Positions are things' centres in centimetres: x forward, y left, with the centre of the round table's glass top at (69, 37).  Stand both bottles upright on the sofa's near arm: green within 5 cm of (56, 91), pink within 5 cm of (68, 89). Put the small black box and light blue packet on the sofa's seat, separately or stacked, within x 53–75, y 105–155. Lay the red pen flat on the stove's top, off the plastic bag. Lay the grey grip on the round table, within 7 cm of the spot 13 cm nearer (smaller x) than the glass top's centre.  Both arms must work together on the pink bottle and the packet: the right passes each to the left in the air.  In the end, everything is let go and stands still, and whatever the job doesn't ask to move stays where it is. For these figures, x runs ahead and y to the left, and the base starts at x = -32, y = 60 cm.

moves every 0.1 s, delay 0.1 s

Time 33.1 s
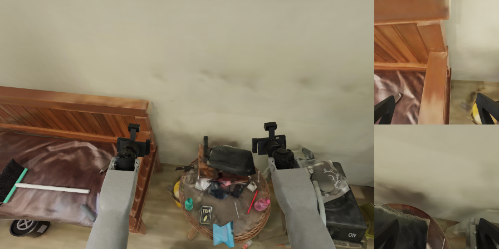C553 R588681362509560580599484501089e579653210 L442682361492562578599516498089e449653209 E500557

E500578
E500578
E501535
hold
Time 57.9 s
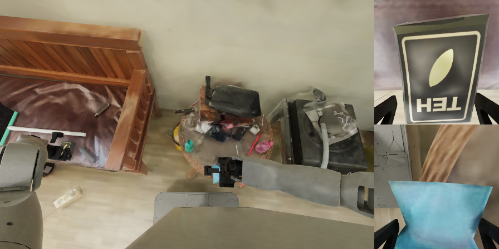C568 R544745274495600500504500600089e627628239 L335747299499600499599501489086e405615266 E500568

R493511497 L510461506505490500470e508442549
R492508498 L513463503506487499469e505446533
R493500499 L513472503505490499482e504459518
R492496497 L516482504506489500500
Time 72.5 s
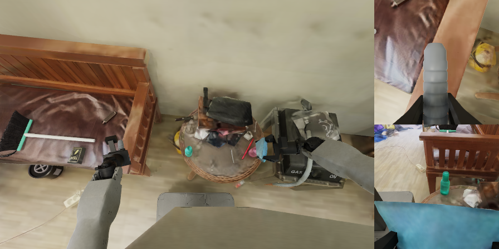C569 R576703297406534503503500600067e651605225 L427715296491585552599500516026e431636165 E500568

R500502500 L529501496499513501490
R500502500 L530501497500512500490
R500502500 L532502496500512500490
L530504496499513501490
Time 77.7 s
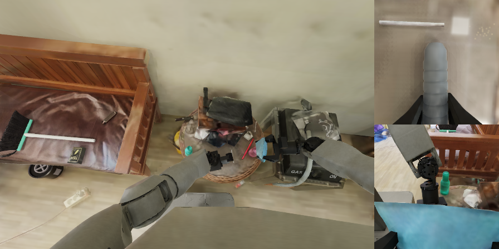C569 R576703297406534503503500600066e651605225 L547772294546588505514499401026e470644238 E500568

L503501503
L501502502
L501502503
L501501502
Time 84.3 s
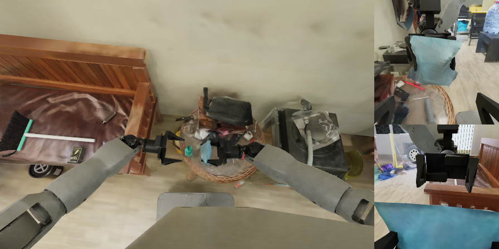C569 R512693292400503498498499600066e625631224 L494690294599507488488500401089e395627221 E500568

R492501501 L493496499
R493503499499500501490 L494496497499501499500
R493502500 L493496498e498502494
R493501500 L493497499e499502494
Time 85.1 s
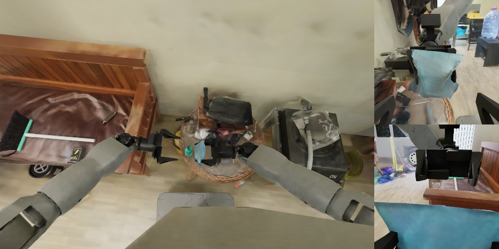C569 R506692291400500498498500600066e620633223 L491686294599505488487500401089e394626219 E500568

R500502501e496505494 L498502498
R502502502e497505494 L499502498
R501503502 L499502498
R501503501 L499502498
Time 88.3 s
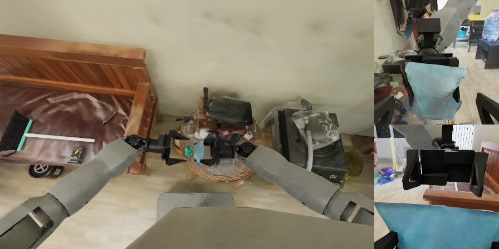C569 R506692292400500498498500600066e619634222 L502685292599504488488500401089e398629219 E500568

L512502499
R500502500 L512501499
L510502499
L510503499
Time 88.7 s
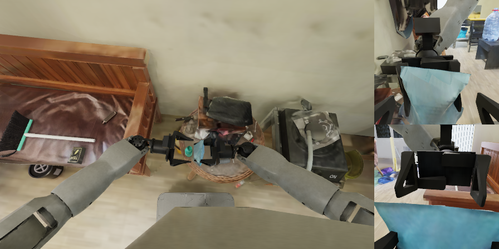C569 R506692292400500498498500600066e619634222 L505686291599504488488500401089e399630219 E500568

L511502499
R500502500 L509501499
L509501500
L509502500
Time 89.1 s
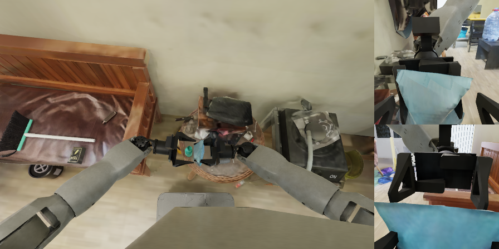C569 R506692292400500498498500600066e619634222 L508685291599504488488500401089e400630219 E500568

R500502500 L507502500
R500502500 L505502500
R500502500 L502502501
R500502500 L502502501500500500472
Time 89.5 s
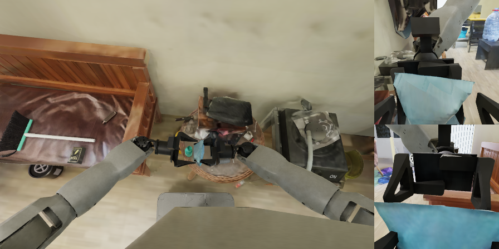C569 R506692292400500498498500600066e619634222 L509686291599504488488500401084e401631219 E500568

L502502501500500500472
L501502500500500500484
R500502500 L501502500499500500486
R500502499 L501502500499500500486
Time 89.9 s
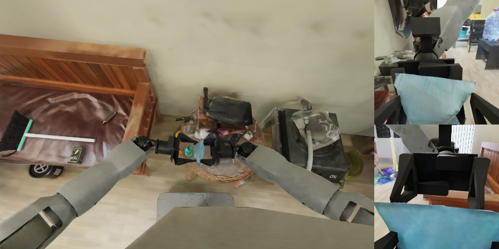C569 R506693292400500499499500600066e619634222 L509686291599504488488500401076e401631219 E500568

R500502499 L501502500500500500486
R500503499 L501502499
R500503499
R500502499
hold
R500502499
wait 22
R500502501500500500525
R500502500500500500525
R500502500500500500518
R500502501 L499502500
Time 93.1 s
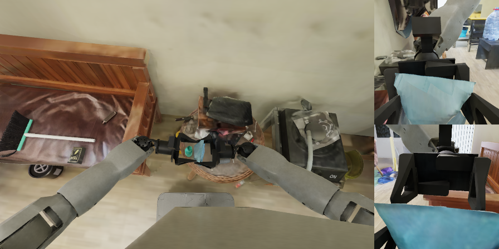C569 R506692292400500498498500600088e619634222 L510686291599504488488500401076e401631219 E500568

R500503500 L499502500
R500503500 L499502500
L499503500
L499502500
L499502500
R509502500 L487502501
R519502500 L474502503
R525502501500501500500 L464504504500501503490
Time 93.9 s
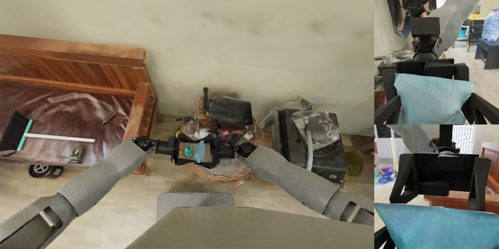C569 R509692291400500498498501600088e621633222 L506685290599504486486500401076e398629219 E500568

R530503502501503499500 L457505507501501506490
R524503501 L465505506501501506490
R524504498501503499500 L467505506502501507490
R528504500500504499500e512496485 L464506506503502510490
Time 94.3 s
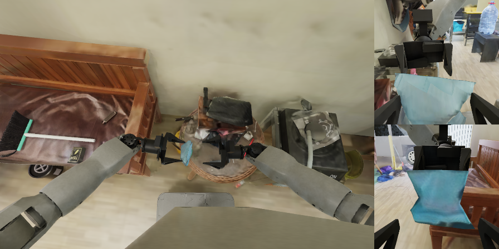C569 R518693292400502501501500600088e626630219 L492687292598513485485500401076e392624220 E500568

R527503500500504499500e511496484 L466506505503503510490
R529507497500505497500 L464507506503503511490
R530509496500507496500 L463508507504504513490
R526508496500506497500 L469506506504503511490
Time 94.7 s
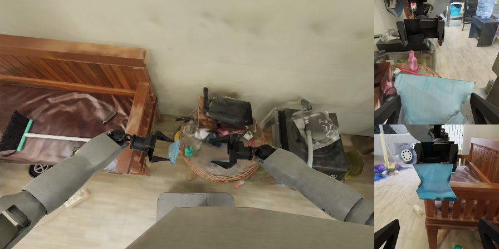C569 R527694292400505509509501600088e630628215 L480690293594527481480501402076e386619221 E500568

R528509497500507497500 L467506506504503512490e487489500
R529509499500509496500 L464508505504504513490
R525507499500508497500 L469507503504504511490
R527510495499507496500e508495480 L468509501504504511490
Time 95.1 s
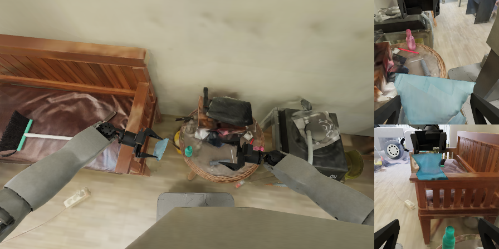C569 R537696292402509520520501598088e635625209 L468692295588543479475503403076e381614221 E500568

R528511497499509496500e507495479 L465509502505504513490
R523511496499508497500 L469507504504503511490
R522514490498507496500 L468506506505503511490
R528513496498509495500 L465507506506504512490
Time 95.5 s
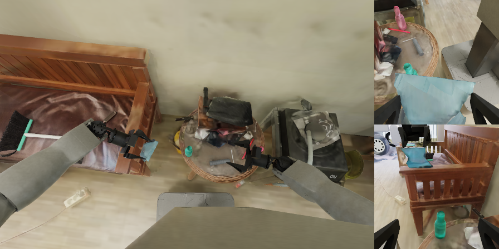C569 R546700292406514530531500595088e638622203 L455695295578557476469504405076e377608222 E500568

R526511498498508496500 L469507505506503511490
R527512498498507496500 L467506506506503511490
R528512498498509496500 L464508505506504513490
R526511498498508496500e504496485 L469507505505503511490
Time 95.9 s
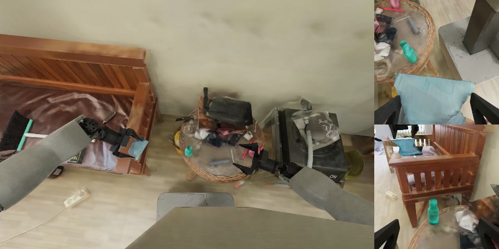C569 R555702293411518542542500591088e641619199 L443698296566572477462506408076e373604222 E500568

R527513495497508495500e504496484 L469506505506503510490
R528514496497509495500 L466508505507504511490
R523513494497508496500 L469507503506504510490
R525513494497507496500 L467506504506503510490
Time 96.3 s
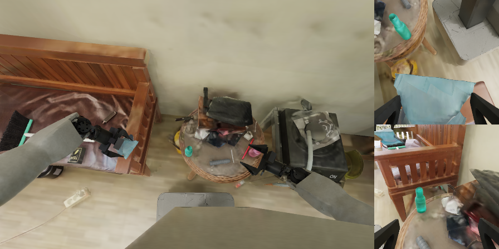C569 R565706291417524551552500585088e642616194 L430701298553582481456508410076e370599221 E500568

R529512499497509496500 L465507505508503512490
R526511500497508497500 L469507503507503510490
R527512498497508496500 L468507502507503510490
R529513497496509496500 L465509502507504511490
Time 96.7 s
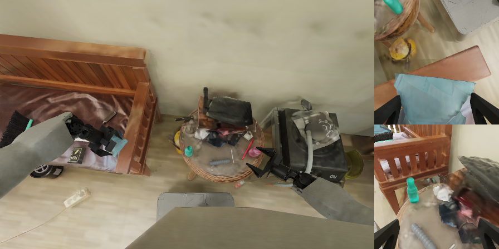C569 R574709292424529559561500579088e644614191 L418702301541590489451511413076e367594220 E500568

R526512497497508496500 L469509500506504510490
R527513497497508496500 L468508501507503509490
R528513498496509496500 L464509503508504511490
R524512498496508497500 L468509500506503510490
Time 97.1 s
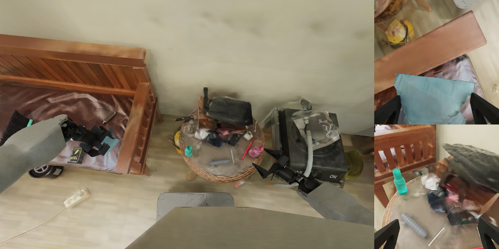C569 R584713292433534566570500571088e645612189 L405705302527596496444512418076e365591219 E500568

R524516497496508497500e497502490 L470512501507503509490
R526519499496510496500e494506490 L468517502509504510490
R519517498497509497500 L473515498506503509490
R511521494496508498493 L476519497507502509490
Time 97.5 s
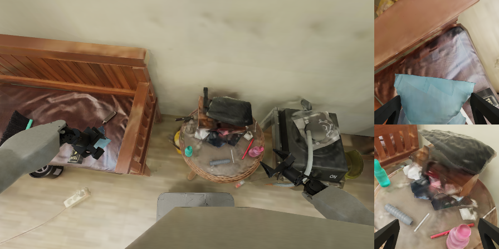C569 R594718292444540573579499561087e644613186 L394711303513599507437514423076e364590217 E500568

R513525497495510498493 L475524501510503510490e504511491
R512521499496508498500 L480522500507503508490e504512493
R509522499497506498500 L485529493505502506490
R510526501497507498500 L485532497507503507490
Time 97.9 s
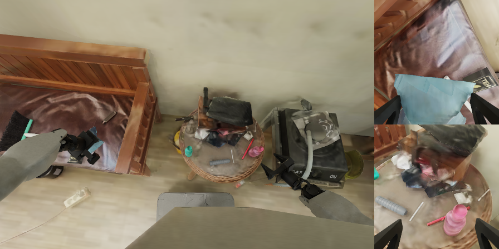C569 R597725290451544575584500554082e641616185 L386718303503599516433514427076e365592215 E500568

R510527501497508498500 L486528501508503507490
R505525502498506499500 L486531498505502505490
R505527502498505499500 L486535498504502504490
R506526502498505499500 L485535499504501504490
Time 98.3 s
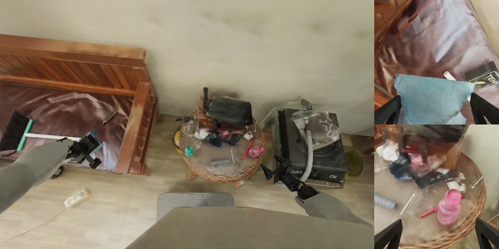C569 R602736291461549578589500545082e635621185 L378731303495596526428515432076e370600215 E500568

R504522502499504500500 L493536499503501502490
R503520501 L495537502
R503519502500502500500 L496538505
R504516503 L499538504
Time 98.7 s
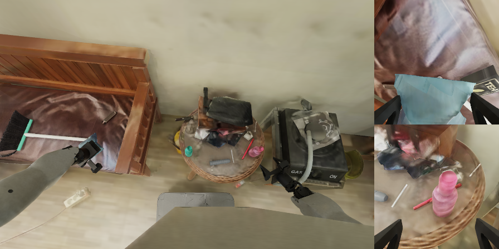C569 R604743291463550578591500542082e630625187 L375743302493596528428515433076e376608216 E500568

R502513503 L502539503
R502512502 L504540503
R501507502 L505540503
R500503502 L505537504
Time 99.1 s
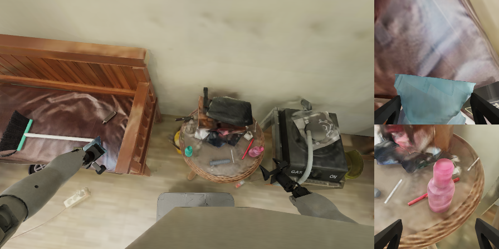C569 R605748291464551578591500541082e627628189 L375758302493596528428515433076e386618221 E500568

L504532504
L503518504
R498500501 L503515504
R498500501 L500514503
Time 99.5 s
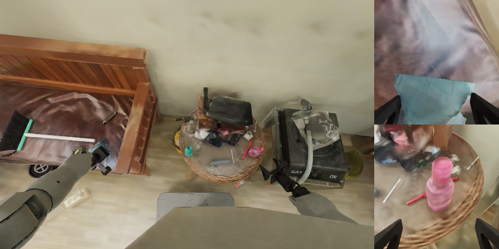C569 R605747291464550579591500542082e627629190 L377767303494596528428516433076e396626226 E500568

L496515502
L501514502
L504512503
L504510503
